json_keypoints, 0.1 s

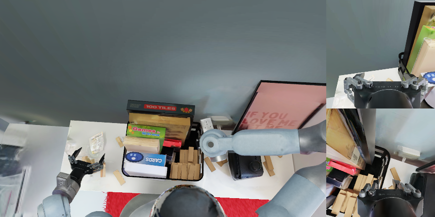R 360 -143 182, 26 -5 -96, 24 -96 12, 37. L 305 339 221, 80 -21 -56, -24 -97 1, 104. Camera 73 39 1284, 37 1 -93, 1 -100 0
{"right": {"points": [328.3, -136.9, 297.3, 353.1, -115.6, 178.4, 366.6, -170.5, 185.0]}, "left": {"points": [208.5, 364.1, 288.0, 289.6, 279.4, 221.1, 319.9, 399.3, 220.3]}}

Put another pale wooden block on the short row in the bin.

{"right": {"points": [344.0, -190.3, 295.7, 362.0, -157.8, 177.5, 386.1, -214.8, 181.7]}}
